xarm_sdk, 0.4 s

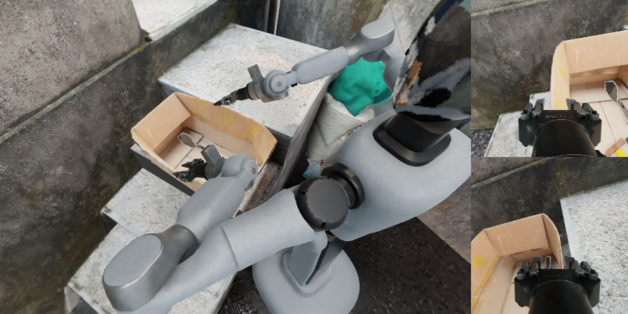R 634 95 300, 67 50 -55, 41 -87 -29, 48. L 424 392 271, 72 43 -55, 41 -90 -16, 47. Camera -69 449 988, 49 -30 -82, -54 -84 -1
right.set_servo_cartesian([633.7, 94.9, 299.8, -152.5, -51.4, 3.0])
right.set_gripper_position(398)
left.set_servo_cartesian([424.5, 391.8, 270.8, -163.8, -55.3, 11.4])
left.set_gripper_position(394)

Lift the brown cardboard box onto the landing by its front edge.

right.set_servo_cartesian([637.5, 100.0, 257.6, -152.8, -51.2, 2.9])
right.set_gripper_position(402)
left.set_servo_cartesian([423.8, 390.6, 239.9, -163.3, -55.0, 10.9])
left.set_gripper_position(384)
